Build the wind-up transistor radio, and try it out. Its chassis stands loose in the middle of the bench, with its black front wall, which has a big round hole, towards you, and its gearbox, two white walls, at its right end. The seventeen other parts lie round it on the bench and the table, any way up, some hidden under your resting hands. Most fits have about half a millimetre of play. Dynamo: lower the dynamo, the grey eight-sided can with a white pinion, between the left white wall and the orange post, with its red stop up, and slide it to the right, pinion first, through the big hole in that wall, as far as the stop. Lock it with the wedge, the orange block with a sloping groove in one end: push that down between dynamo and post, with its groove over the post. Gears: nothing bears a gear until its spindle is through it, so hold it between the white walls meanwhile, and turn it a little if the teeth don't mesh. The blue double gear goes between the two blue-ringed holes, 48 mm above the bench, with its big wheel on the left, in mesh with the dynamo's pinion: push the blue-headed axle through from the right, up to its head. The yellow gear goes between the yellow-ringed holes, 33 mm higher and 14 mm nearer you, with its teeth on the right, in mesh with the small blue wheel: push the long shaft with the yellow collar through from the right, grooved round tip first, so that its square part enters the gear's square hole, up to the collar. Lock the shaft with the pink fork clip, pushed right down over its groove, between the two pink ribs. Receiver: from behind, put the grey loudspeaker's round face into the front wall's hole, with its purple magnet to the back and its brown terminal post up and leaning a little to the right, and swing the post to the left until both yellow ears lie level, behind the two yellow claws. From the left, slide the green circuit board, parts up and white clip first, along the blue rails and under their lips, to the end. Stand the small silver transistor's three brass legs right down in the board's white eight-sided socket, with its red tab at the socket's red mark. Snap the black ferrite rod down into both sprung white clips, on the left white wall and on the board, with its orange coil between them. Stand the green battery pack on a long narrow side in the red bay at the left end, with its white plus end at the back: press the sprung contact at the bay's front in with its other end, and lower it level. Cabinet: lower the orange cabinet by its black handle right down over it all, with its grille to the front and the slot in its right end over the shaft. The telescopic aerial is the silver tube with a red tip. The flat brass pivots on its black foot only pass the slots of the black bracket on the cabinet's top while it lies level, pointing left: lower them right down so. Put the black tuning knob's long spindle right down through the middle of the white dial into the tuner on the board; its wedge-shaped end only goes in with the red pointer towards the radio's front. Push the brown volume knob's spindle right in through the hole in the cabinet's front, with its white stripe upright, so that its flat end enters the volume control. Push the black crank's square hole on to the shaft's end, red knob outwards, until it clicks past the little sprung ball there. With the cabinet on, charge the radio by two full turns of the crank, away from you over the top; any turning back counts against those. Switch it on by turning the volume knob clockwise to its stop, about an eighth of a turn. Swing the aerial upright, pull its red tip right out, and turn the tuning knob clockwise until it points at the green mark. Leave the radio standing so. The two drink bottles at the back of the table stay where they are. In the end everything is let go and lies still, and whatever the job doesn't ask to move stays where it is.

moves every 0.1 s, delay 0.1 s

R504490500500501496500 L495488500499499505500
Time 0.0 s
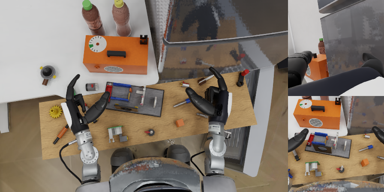C579 R550686300437473573573513567103e554676199 L456686297554485583416500554103e461676195

R508480500499501492500 L490476500498499510500
R513477500499502485494 L483472501498498517487
R517480501499502480494 L479474502499497522487
R520485501498503476484 L477479501498497524483
R522486500498503475487 L476481500498496524489
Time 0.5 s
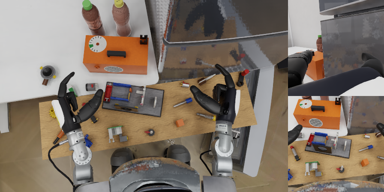C579 R554678300434486574575498567091e559674198 L451678297555500584417484554086e457673193

R523487500498504475483 L475482500498496524477
R524487500499504475488 L475482501498496524483
R525487500499504475482 L474482500498496525482
R526486500499504474488 L473481500498496525489
R526486500499505474483 L472481500498496525489
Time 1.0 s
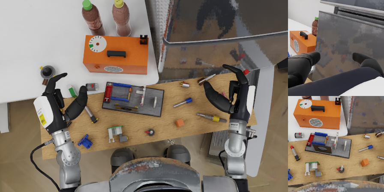C579 R562673301434510575571474565061e566669197 L442672296549522584425461554049e450669192

R527485500500505474488 L472480500499496525495
R528485500500505474489 L472480500499496525500
R528484500500505473494 L471479500499496526500
R529483500500505473500 L470478500499495526500
R529483500500505473500 L470477500499495526500
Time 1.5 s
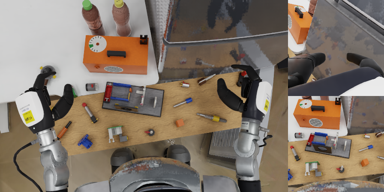C579 R569669301443532576559452564043e572664197 L434666297537541583442441555043e443663192

R530482500501506473500 L470477499499495526500
R530482500501506473500 L469477499500495526500
R530481500501506473500 L469476500500495526500
R531480500501505473500 L468476500500495526500
R532480500501505473500 L467476500500495526500
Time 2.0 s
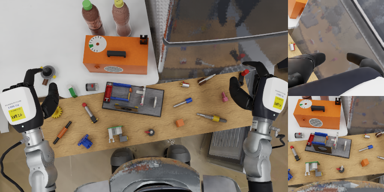C579 R577664301459549577541434563043e577659198 L426660297520554582463427557043e438657192

R532479500501505473500 L467477499500494526500
R532479500501506473500 L467480499501494525500
R531478500502506473500 L468483499501494523500
R526482500502505480500 L474486499502495517500
R525483500502505482500 L481487499502496510500
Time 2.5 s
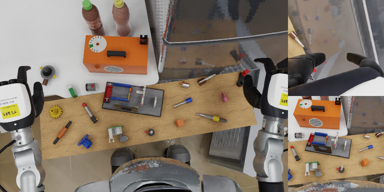C579 R585660301479559578519425563043e580654198 L418657296501561579485422560043e434653193

R523483499502504483500 L485487499503497506500
R523483499503504483500 L487487499503497504500
R521483500503504486500 L487487499503497504500
R521486500503504487500 L487487499503497504500
R521487500502505486500 L490490499502497503500
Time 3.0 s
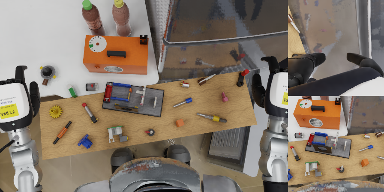C579 R588658302489562578507422562043e582651198 L416655296498560580487420559043e434652193

R522488499502505485500 L494495499
R521488499503504485500 L497497500
R519488499503504489500
R515489499503504493500
R512489500502503495500
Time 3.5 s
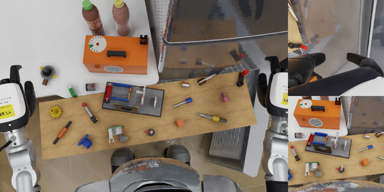C579 R591658302498562578498422562043e582650198 L415654296495559581487420558043e434652193

R512489500502503496500
R512489500502503496500
R513490499503503496500
R511491499502503497500
R506493499502502498500
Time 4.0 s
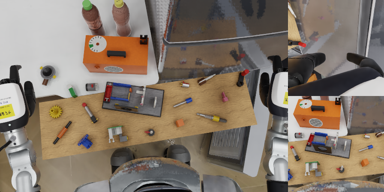C579 R594656302501561579497421561043e582650198 L415654296495559581487420558043e434652193

R503496500
hold
hold
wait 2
L505502501496501495500
L510504502492502491500
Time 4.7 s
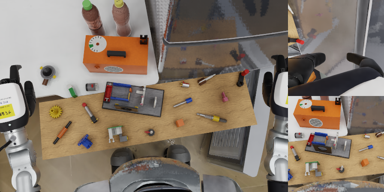C579 R595655302502560580497420560042e582650198 L415654296496560580487421559043e434651193

L515516503489504487506
L515529504487505486506
L512529503489504489500
L513534503487505490506
L513538503485505490506
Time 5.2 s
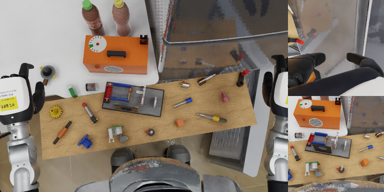C579 R595655302502560580497420560042e582650199 L421662298511571569480433572043e431649196

L512534503487505491500
L513536502486506491508
L514539503485507492508
L512535503486506493506
L513537501486506493500
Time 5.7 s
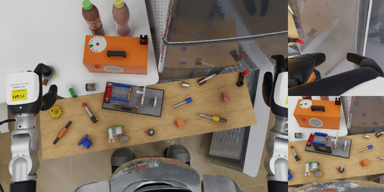C579 R595655302502560580497420560042e582650199 L427676300525581552481451585047e429648202

L514539501485506494500
L513536502486506495500
L513538501484507496500
L514541501483507497500
L513538500484507498500
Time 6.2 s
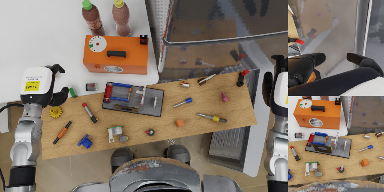C579 R595655302502560580497420560042e582650199 L433690303534588533488469594047e427649211

L514541498484506499500
L514543499483507500500
L511535498486506500500
L509534496487505501500
L509530497489504502500
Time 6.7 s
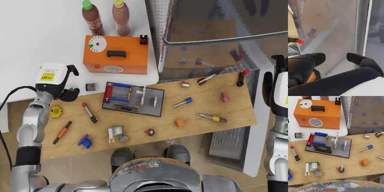C579 R595655302502560580497420560042e582650199 L438704304537592512496489599047e428652221

L509523500491504502500
L506520499492503502500
L506517499493503501500
L507516500494503501500
L505511500496502501500
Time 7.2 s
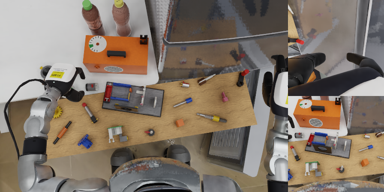C579 R595655302502560580497420560042e582650199 L441712304535594500501499600047e430655227

L504509500497502501500
L504507501
L505508502498501500500
L505507502
L506507502498502500500
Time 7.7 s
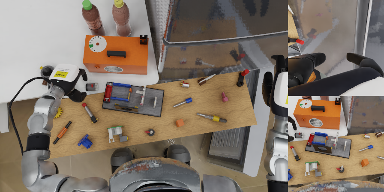C579 R595655302502560580497420560042e582650199 L442715304534594497502503600047e431656229

L504505502
L504503501
L503501501
L504499502
L504500501
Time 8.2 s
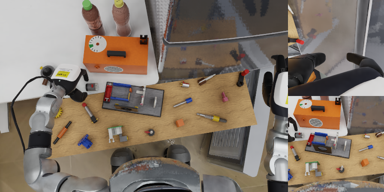C579 R595655302502560580497420560042e582650199 L443717304533594495503504600047e431656231

L504499501
L503499501
L502499502
L501499501
hold
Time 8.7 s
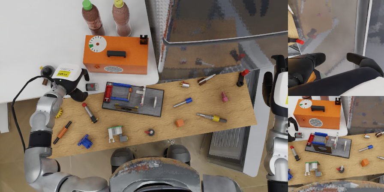C579 R595655302502560580497420560042e582650199 L443717304533594495504504600047e432656231

hold
hold
L501503501
L502505501
L502507500
L501507501
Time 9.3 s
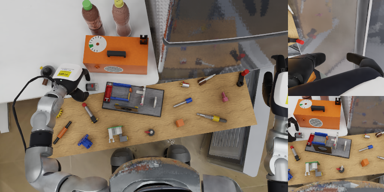C579 R595655302502560580497420560042e582650199 L444718305535594495504504600047e432657231

L500508501
L500509500
L501509500
L502509501
L501508501
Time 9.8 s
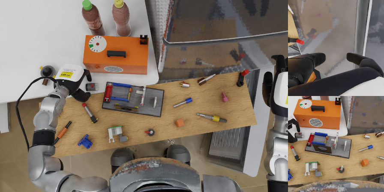C579 R595655302502560580497420560042e582650199 L445721305535594495503504600047e433658232

L500507500
L499506500
L500505500
L500505500
L500506499
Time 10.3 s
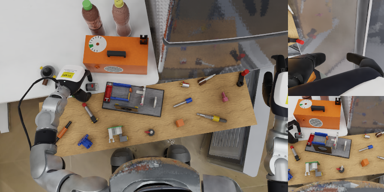C579 R595655302502560580497420560042e582650199 L445723305535594495503504600048e434659233

L500506499
L500500500500500500500
L500500500
hold
hold
L500499499499500501481
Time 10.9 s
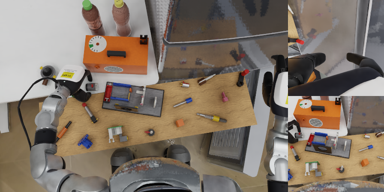C579 R595655302502560580497420560042e582650199 L445723306535594496503503600048e434659233

L501497497499500501481
L502497497499500501490
L501497500
L500498501
hold
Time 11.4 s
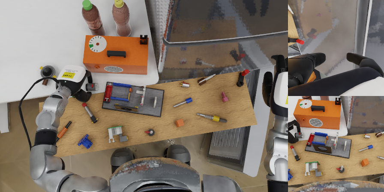C579 R595655302502560580497420560042e582650199 L445723305534594495504505600034e434659232

hold
L499499500500500500470
L499499500500500500470
L500499500500500500477
L500499500500500500477
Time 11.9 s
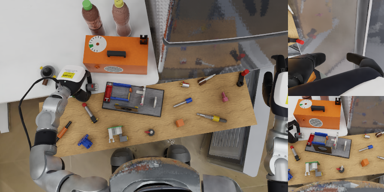C579 R595655302502560580497420560042e582650199 L445722305534594494503505600029e434659232

L500499501500500500477
hold
hold
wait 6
L500497499
L500494499
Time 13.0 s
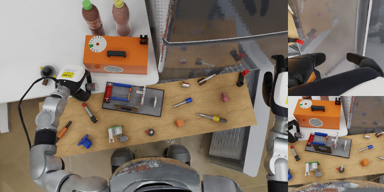C579 R595655302502560580497420560042e582650199 L445722305534594494503505600029e433659232

L501490500
L501490501
L500484500
L499478500
L500471500
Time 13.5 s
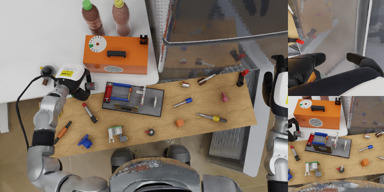C579 R595655302502560580497420560042e582650199 L445716305533594494504505600029e432657231

L500469501
L506469500
L511469499501501500490
L523475498501503500490
L532481497501504500490
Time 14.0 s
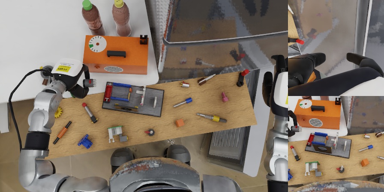C579 R595655302502560580497420560042e582650199 L449704305533594493506505600029e430653230

L533487496501504500490
L535490496501504501490
L537493496501505501490
L539495496501505502490
L524497498501503502490
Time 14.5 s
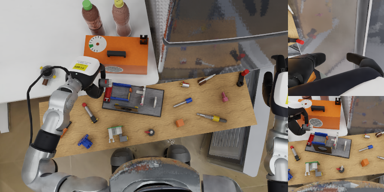C579 R595655302502560580497420560042e582650199 L466700303535593490513505599029e431655232

L524497498501503502490
L529497497501504502490
L539496496501506502490
L525498497502504503490
L521506498502503503490
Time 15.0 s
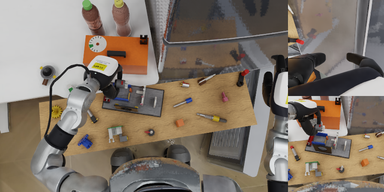C579 R595655302502560580497420560042e582650199 L480698301534593487521506598029e435658237

L521511499502502502490
L525512499502503502490
L519510500502503502490
L509511501502502502490
L502512502503500502490
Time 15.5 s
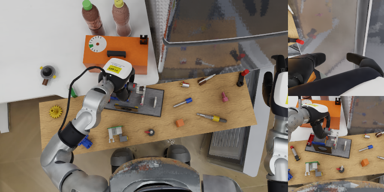C579 R595655302502560580497420560042e582650199 L489703300533593485524507597029e439662239

L499512503503500502490
L501510503503500502490
L500510503
L500509502
L500509502
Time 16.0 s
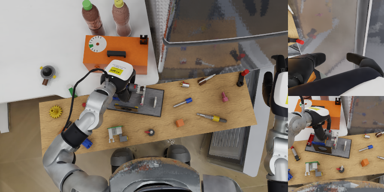C579 R595655302502560580497420560042e582650199 L488707300533593486523506597029e440663239

L501509502
L501506501
L500503501
hold
hold
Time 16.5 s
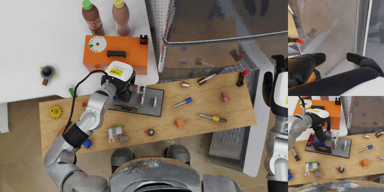C579 R595655302502560580497420560042e582650199 L489709300533593486523506597029e440664238

hold
hold
hold
hold
hold
hold
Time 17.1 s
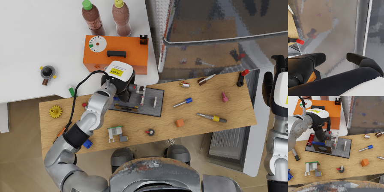C579 R595655302502560580497420560042e582650199 L488710301531594488523505597029e441664238

hold
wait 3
L503503499
L505505499500500499490
L505505499
L504506500
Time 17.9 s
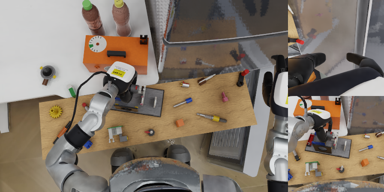C579 R595655302502560580497420560042e582650199 L491710300533594488524504597029e441665238

L503507500499499499490
L503507499
L501505499
L501503499
L499502500
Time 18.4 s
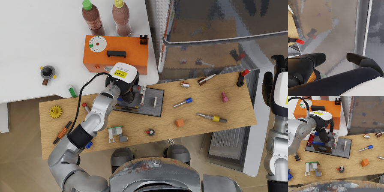C579 R595655302502560580497420560042e582650199 L492712300534593488524504597029e442666238

L499502500
L499502500
hold
hold
L500504500
L500506500
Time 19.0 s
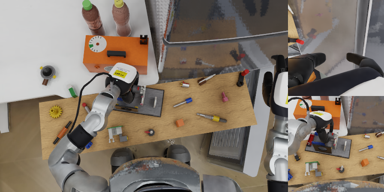C579 R595655302502560580497420560041e582650199 L492713300533593488523504597029e442666238

L500506499
L500507499
L500508499
L500507500
L499504500
